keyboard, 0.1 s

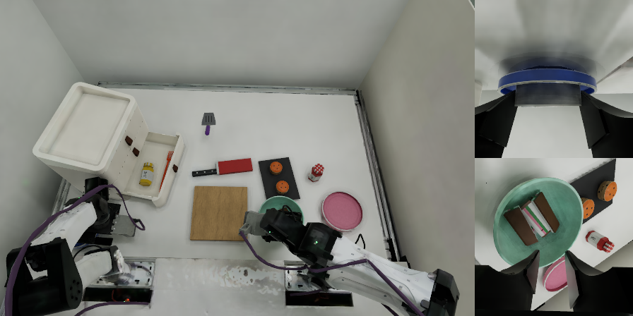R 163 845 237, -16 82 55, 15 -53 83, 33. L -472 928 238, -38 92 -1, -1 -1 -100, 79. Camera 963, 2 88 47, 100 -2 0

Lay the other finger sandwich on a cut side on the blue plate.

L> z12
